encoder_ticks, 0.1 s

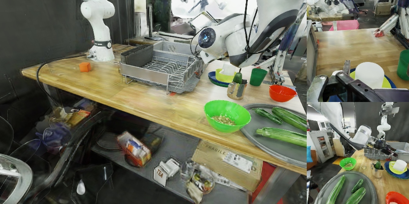R joints 33 62 -46 -89 -55 145 -57, 762 -200 176, 35 -88 -33, -93 -37 2, 88. Camera 193 541 407, 75 -39 -54, -45 -89 2
2421,2754,1525,1031,1422,3693,1403,88

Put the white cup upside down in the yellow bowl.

2417,2758,1526,1038,1421,3693,1404,88
